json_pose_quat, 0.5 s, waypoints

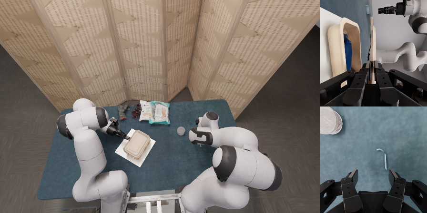R 354 -314 100, -2 3 -100, 0 -100 -3, 57. L 351 203 104, -39 -91 -13, -6 -11 99, 7. Camera -128 -32 1223, 57 1 -82, 2 -100 1
{"right": {"position": [0.354, -0.314, 0.100], "rotation": [0.015, -1.000, 0.001, 0.012], "gripper": 0.057}, "left": {"position": [0.351, 0.203, 0.104], "rotation": [0.648, 0.734, -0.156, -0.130], "gripper": 0.007}}

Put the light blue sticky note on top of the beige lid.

{"right": {"position": [0.360, -0.344, 0.095], "rotation": [0.002, -1.000, -0.020, 0.001]}, "left": {"position": [0.352, 0.198, 0.097], "rotation": [0.642, 0.740, -0.154, -0.130], "gripper": 0.000}}
